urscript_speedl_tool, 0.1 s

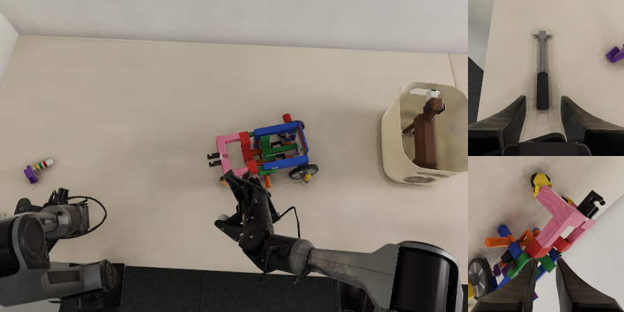R 41 751 240, -4 63 78, -67 -60 44, 19. L -466 835 153, -67 74 9, 13 0 99, 37. Camera 878, 0 93 37, 100 0 0

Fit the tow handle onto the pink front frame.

speedl(in_tool([0.000, 0.000, 0.000, 0.00, 0.00, 0.00]), a=5) # right
rq_move(206) # right
speedl(in_tool([-0.002, 0.001, 0.029, 0.01, 0.04, -0.01]), a=5) # left
rq_move(157) # left
